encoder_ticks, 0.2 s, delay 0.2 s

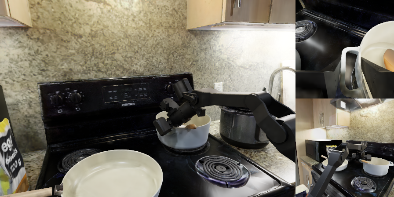R joints 1 135 125 -34 -15 -14, 626 60 97, 69 28 -67, 37 -93 0, 32. Camera 10 430 417, 87 -43 -26, -45 -89 -2
2064,3585,3468,1666,1875,1890,32

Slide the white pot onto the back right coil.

2064,3614,3520,1640,1868,1884,0
